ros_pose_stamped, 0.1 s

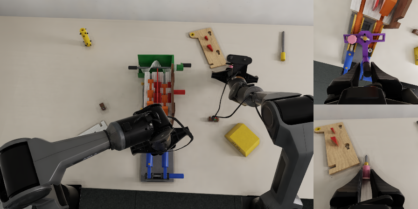R 490 -245 16, 76 -8 -64, -10 -99 0, 14. L 153 9 136, -1 -8 -100, 37 -92 7, 21. Camera -3 12 840, 38 3 -93, 5 -100 -1
right_pose: {position: {x: 0.4903, y: -0.2449, z: 0.0160}, orientation: {x: 0.905, y: -0.046, z: 0.423, w: 0.023}}
right_gripper: {position: 0.0145}
left_pose: {position: {x: 0.1533, y: 0.0086, z: 0.1355}, orientation: {x: 0.981, y: 0.190, z: -0.012, w: 0.039}}
left_gripper: {position: 0.0211}

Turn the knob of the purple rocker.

right_pose: {position: {x: 0.4901, y: -0.2447, z: 0.0157}, orientation: {x: 0.905, y: -0.046, z: 0.423, w: 0.023}}
right_gripper: {position: 0.0020}
left_pose: {position: {x: 0.1542, y: 0.0164, z: 0.1356}, orientation: {x: 0.994, y: 0.102, z: 0.038, w: 0.018}}
left_gripper: {position: 0.0205}
